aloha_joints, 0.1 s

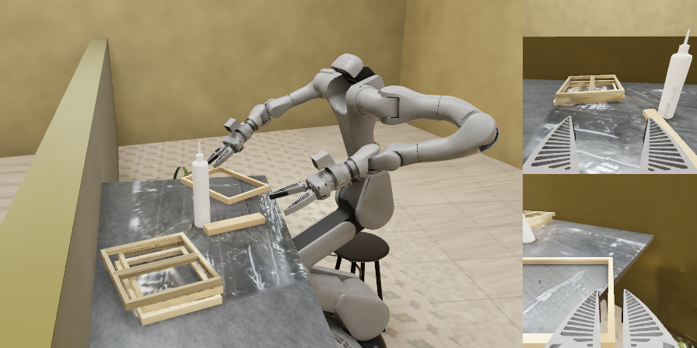R joints -152 -51 57 -115 58 -4 30, 394 -453 50, 79 34 -50, 39 -92 0, 38. L joints 165 54 -33 -165 -43 -2 44, 363 259 143, 94 -1 -34, -1 -100 -1, 119. Camera 914 1629 780, -32 -88 -34, -94 34 0
[2.886, 0.942, -0.574, -2.874, -0.758, -0.039, 0.761, 0.99, -2.657, -0.895, 0.998, -1.999, 1.013, -0.076, 0.521, 0.32]

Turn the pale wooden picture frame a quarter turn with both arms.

[2.764, 0.978, -0.465, -2.868, -0.728, 0.011, 0.751, 0.94, -2.625, -0.919, 0.927, -1.953, 0.993, -0.032, 0.512, 0.25]
